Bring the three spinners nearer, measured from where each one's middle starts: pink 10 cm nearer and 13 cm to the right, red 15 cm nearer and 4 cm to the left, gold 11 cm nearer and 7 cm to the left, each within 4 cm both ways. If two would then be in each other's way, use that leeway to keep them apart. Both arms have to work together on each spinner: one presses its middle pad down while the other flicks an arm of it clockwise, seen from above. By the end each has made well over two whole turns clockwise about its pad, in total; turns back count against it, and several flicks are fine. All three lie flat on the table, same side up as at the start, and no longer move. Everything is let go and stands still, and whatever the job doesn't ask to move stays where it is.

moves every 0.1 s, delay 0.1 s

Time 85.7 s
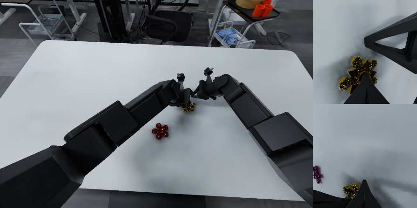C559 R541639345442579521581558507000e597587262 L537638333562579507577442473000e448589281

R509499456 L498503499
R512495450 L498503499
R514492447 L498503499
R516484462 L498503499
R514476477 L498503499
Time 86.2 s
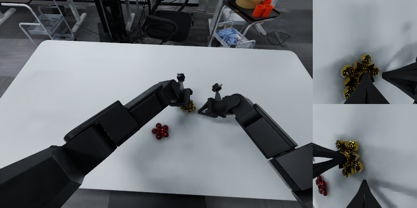C559 R548640322444580520582556506000e606588244 L537638333562578507577442473000e448589281

R506479495e507496489 L498503499
R500488499e500500495 L498503499
R497499498 L498503499
R495500498 L498503499
R495499499 L498502499
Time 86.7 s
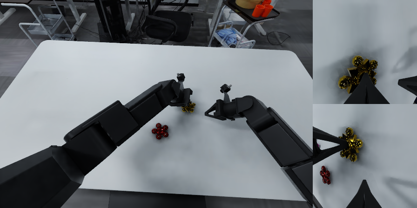C559 R552634319443580522582557507000e610586238 L537638334562579507577442473000e448589281

R495499499 L498502499
R495499499 L498503499
R496499499 L499502499
R498499499 L498502499
L498503499
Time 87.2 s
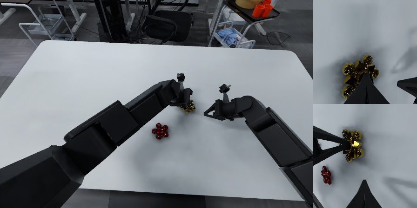C559 R551634319443579521582557507000e610586238 L537638334562578507577442473000e448589281

L498503499
L498503499
L498503499
L498503499
L498503499
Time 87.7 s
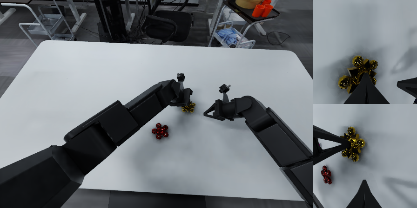C559 R551634319443579521582557507000e610586238 L537638334562578507577442473000e448589281

L498503499
L498503499
L498503499
L498503499
L498503499
